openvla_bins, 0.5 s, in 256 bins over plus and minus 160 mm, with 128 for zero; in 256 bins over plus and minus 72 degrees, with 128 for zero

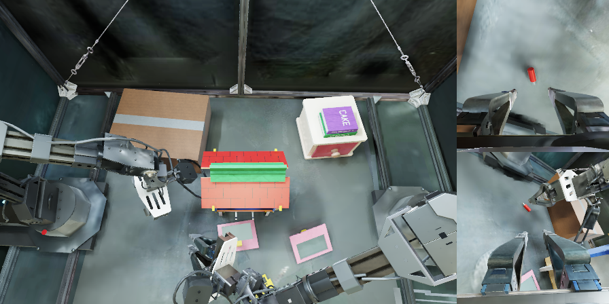R -84 212 653, -73 -35 58, 25 -94 -25, 21. L -215 137 748, -22 51 83, 45 81 -38, 44. Camera 792, -1 -42 -91

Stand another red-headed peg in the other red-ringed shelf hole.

128 128 128 128 128 128 92 128 132 139 128 128 128 197
